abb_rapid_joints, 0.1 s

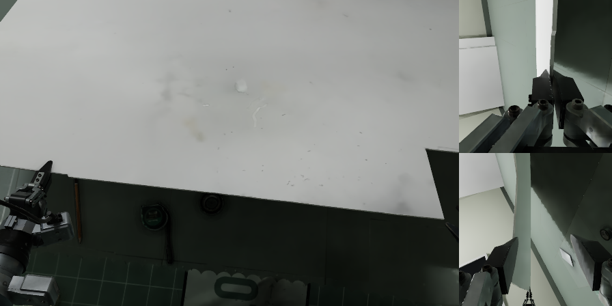R joints -152 43 66 109 129 -40 -34, 208 -356 376, 75 57 -33, -42 3 -91, 53. L joints 134 -45 -67 -133 39 0 10, 357 340 417, 87 -18 -46, -45 9 -89, 4. Camera 138 49 1199, 26 -2 -96, -9 -100 0
T_ROB_R: MoveAbsJ [-151.8,43.3,66.5,108.7,129.4,-40.2,-34.1], vmax, fine, tool0;
T_ROB_R: g_MoveTo 52.9;
T_ROB_L: MoveAbsJ [133.6,-44.7,-66.9,-133.3,38.8,-0.2,9.8], vmax, fine, tool0;
T_ROB_L: g_MoveTo 3.5;

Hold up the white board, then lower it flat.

T_ROB_R: MoveAbsJ [-157.4,44.2,71.7,114.7,137.8,-40.3,-29.4], vmax, fine, tool0;
T_ROB_R: g_MoveTo 50.1;
T_ROB_L: g_MoveTo 0.0;
